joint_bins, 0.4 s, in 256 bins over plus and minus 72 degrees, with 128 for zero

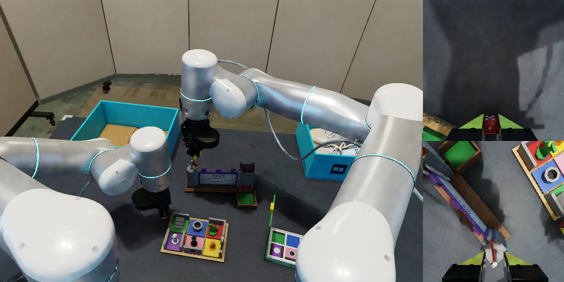R joints -103 34 5 90 -82 9 -88, 755 87 182, 0 -1 -100, -81 59 0, 20. L joints 96 66 29 112 97 35 109, 607 178 17, 0 0 -100, 92 39 0, 13. Camera 15 -3 911, 75 3 -66, 7 -100 4

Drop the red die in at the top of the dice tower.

126 141 132 143 127 124 178 124 128 128 128 128 128 128 128 19
